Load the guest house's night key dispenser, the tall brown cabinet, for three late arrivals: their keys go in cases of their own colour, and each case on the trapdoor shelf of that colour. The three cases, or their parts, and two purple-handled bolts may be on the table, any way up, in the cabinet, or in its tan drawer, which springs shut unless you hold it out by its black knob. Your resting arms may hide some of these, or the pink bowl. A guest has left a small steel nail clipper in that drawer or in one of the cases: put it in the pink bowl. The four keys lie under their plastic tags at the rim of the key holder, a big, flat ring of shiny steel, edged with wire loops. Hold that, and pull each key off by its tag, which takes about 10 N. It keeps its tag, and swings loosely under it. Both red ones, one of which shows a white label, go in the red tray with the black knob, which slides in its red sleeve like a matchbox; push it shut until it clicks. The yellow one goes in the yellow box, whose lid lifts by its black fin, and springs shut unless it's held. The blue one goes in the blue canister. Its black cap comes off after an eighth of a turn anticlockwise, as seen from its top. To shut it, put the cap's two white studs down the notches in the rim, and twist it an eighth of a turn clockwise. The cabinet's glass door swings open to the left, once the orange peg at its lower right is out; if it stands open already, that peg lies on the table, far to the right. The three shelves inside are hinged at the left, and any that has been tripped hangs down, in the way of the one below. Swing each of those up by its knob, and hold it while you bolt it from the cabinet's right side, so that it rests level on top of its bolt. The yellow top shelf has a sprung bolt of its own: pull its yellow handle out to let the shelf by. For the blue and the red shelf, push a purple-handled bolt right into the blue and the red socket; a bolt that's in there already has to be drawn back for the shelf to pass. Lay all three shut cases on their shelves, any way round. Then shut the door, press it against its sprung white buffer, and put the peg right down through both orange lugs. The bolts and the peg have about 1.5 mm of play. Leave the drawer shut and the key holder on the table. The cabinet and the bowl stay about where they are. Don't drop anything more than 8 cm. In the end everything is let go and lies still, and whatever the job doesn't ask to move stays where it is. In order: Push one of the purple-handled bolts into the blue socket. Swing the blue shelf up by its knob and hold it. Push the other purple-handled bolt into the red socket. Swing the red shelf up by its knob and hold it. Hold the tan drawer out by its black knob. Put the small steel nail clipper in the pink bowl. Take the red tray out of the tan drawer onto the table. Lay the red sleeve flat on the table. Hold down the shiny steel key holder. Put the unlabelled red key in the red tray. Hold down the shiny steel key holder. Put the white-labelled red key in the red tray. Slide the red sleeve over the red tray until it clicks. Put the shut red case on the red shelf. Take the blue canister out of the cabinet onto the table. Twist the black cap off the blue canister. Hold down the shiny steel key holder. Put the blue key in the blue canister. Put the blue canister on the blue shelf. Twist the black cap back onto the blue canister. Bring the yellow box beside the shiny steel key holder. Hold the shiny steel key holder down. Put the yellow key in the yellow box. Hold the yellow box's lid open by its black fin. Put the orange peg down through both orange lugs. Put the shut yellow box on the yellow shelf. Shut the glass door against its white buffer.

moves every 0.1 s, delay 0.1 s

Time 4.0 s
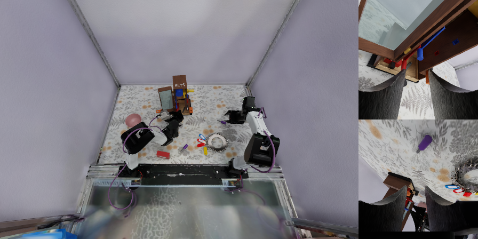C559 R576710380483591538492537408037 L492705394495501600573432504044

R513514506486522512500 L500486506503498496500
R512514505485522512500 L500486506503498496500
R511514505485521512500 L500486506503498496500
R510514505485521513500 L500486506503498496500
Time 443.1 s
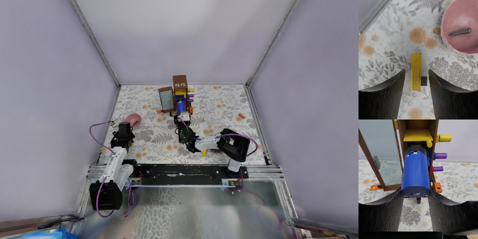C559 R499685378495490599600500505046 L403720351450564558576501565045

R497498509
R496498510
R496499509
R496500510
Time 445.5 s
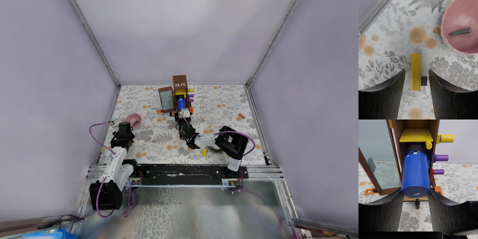C559 R500687384494490599600500506046 L403720351450564558576501565045

R497502506495500500490
R498500505494501499490
R499499505495501499490
R499499505493501499490
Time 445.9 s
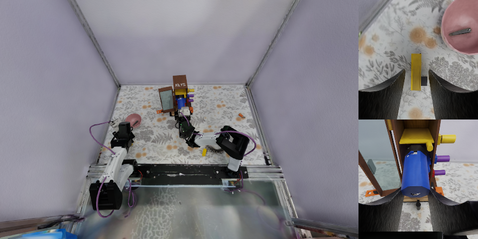C559 R499686385494492600600501506046 L403720351450564558576501565045

R500498507493500500490
R500497508491500500490
R500497508491500499490
R500497507491501499490
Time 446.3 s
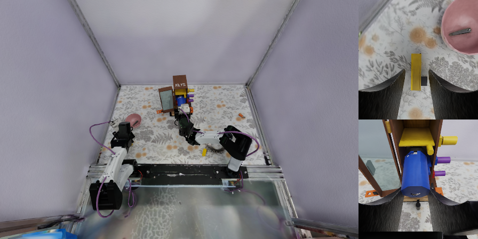C559 R499685388494498600600501506046 L403720351450564558576501565045

R500497507491501499490
R500499504493501500490
R501498504493501500490
R501497505493501500490
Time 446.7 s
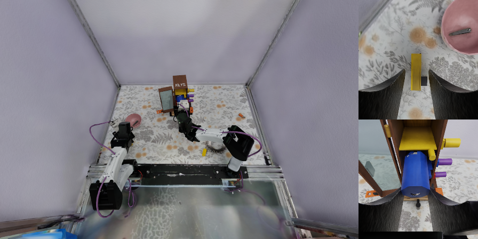C559 R498684390493504600600500507046 L403720351450564558576501565045

R501496507492501500490
R502497505493502500490
R502499505495502501490
R502501505497502501490
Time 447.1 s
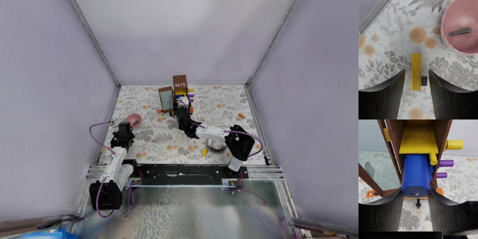C559 R498683392493510599600500507046 L403720351450564558576501565045

R502502507498502500490
R502503509498502500490
R501504510498502500490
R500504509498502500490
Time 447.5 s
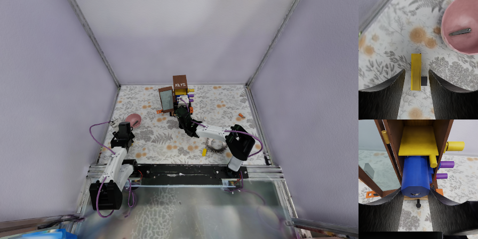C559 R498682393492511599600500508046 L403720351450564558576501565045

R499505510498503500490
R498506511
R498507512
R499508513
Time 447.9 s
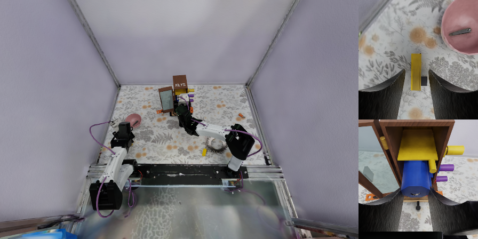C559 R498682395492511599600500508046 L403720351450564558576501565045

R499507512
R498506513
R498505512
R498505513
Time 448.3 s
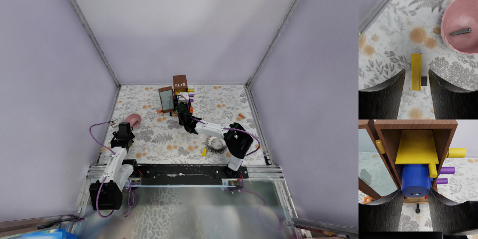C559 R498682398493512599600500507046 L403720351450564558576501565045

R499505513
R498506513
R499506510
R499506507
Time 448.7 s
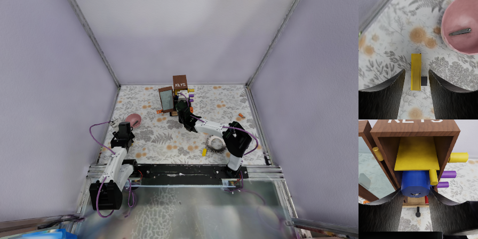C559 R498682401493512599600501507046 L403720351450564558576501565045

R499506504
R499506504
R499505504
R499505504
R499505504
R499505504
R499506504
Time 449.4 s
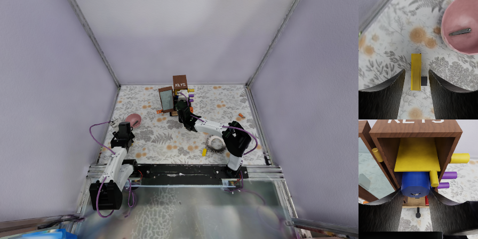C559 R498682402492512599600500508046 L403720351450564558576501565045

R500506503
R502504501
R503504501
R503504501
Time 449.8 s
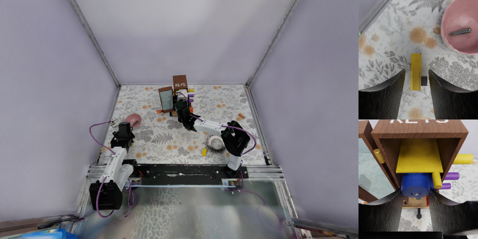C559 R497682402492512599600500508046 L403720351450564558576501565045

R503505501
R503504500
R503504501
R503504501
R503504501
R503504501
R503504500
R503504501
R503504500
R503504500
R503504500
R503504500
R503504500500502499514 L498508502
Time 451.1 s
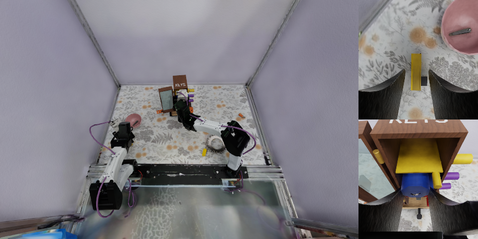C559 R497682403493512599600501507046 L403720351450564558576501565045

R502504500500501499509 L496516504
R502504500500501499509 L494524506
R501504500 L492525508
R501504500 L494515510
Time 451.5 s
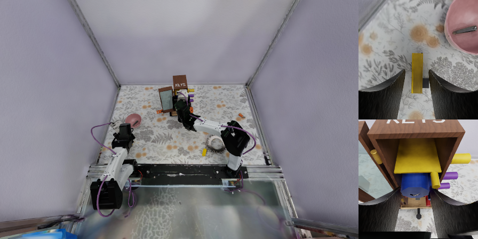C559 R497682403494512599600501506055 L402725350449565557576502565045

R500504500 L497504511504502500500
R499504493 L499496511505503500460
R499504487 L499495509505502500460
R499504483499499499500 L499497506503502500468
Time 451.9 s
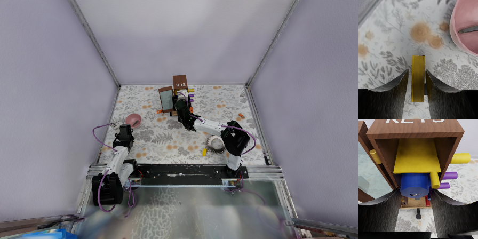C559 R498682403495512599600501505055 L401728351450566556576502565027

R500505483 L499498505503501500479
R500503482 L499498505502501500479
R501501482 L499498505502501500479
R501500481 L499498505
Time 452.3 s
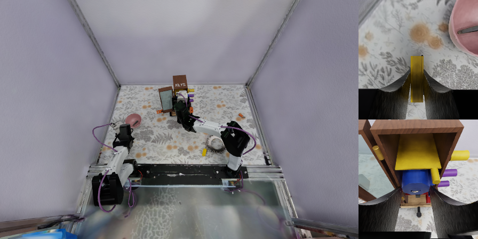C559 R497683401496512599600501504055 L401728351450566556576502565021

R502499481 L499498505
R503499482 L499498505
R504498486499499499460 L499498504
R504499489499499499460 L499498503
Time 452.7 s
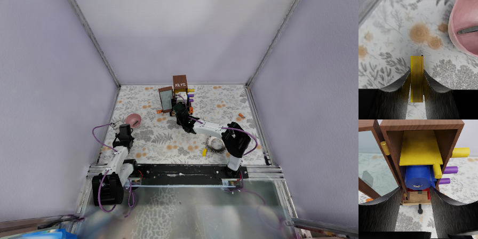C559 R496682398495512599600501505049 L401728352450566557576502565021

R504500491499499499460 L499498503
R504501491499499499483 L499498502
R504501491499499499490 L499498502
R504501491 L499498502
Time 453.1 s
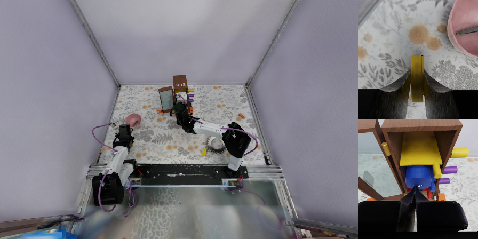C559 R496682398495512599600501505000 L401728352451565557577501564021

R504501491 L499498502
R504501491 L499498502
R503500492 L499498501
R501499494 L499498501
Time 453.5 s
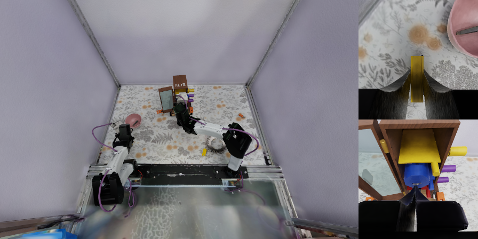C559 R497682397495512599600500505000 L401728352451565558577501564021

R500500497
R500503499 L500499501
R500503499 L500499501
R500503499 L500499501
R500503499 L499498501
R500503499 L500498501
R500503499 L500498501
R500503499 L500498501
R500502499
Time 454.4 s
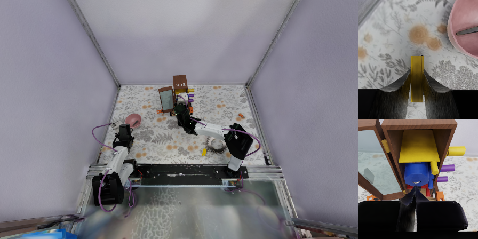C559 R497681396494512599600500506000 L401728352451565558577501564021

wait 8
R500499501
L499486503502500500490
L499472505504500501490
L499458505503500501490
L499448504
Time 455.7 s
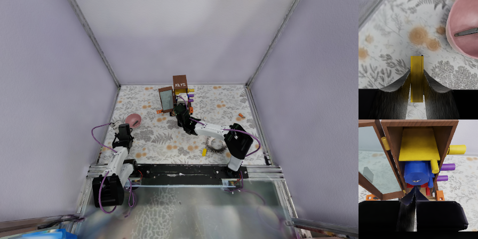C559 R497682395494513599600500506000 L401725353450564559577500564021

L500459500
R499496510 L508481490492507498490
R499493519499499501500 L516501482485513496490
R497493523 L525509480481520493490
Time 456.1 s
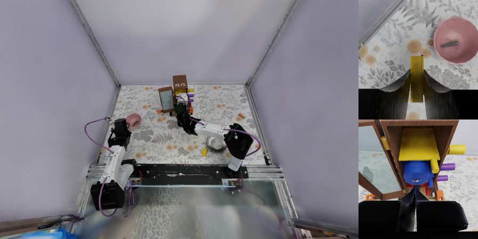C559 R497682396494513599600499506000 L402712355451561562578498563021

R495494526 L529508483481523491490
R493503524 L532506486483525490490
R491510522498497498500 L533506486484525489490
R491511517498497498500 L534507487484525487490
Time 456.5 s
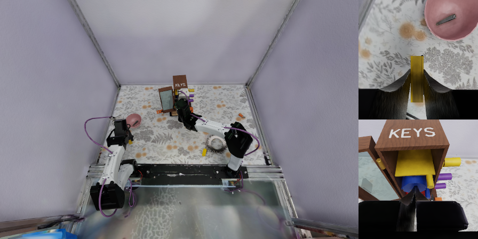C559 R499678401496512599600502504000 L409715351468573560589501547021

R492507513499497499500 L535505488485525486490
R493504509 L536503490487525485490
R493503508 L537502491489525484490
R495506494 L538501493490524482490
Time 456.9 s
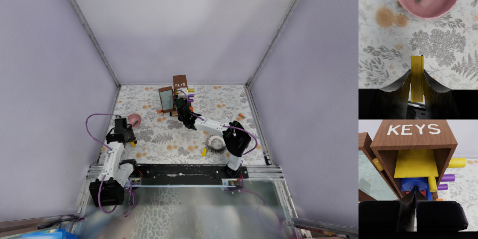C559 R498680403495513599600501505000 L417717348489583555596495527021

R496510481499498499500 L539501494491524481490
R497511472498498498500 L541499496492524479490
R499505467 L542498496493524478490
R500495467 L544497498494524476490
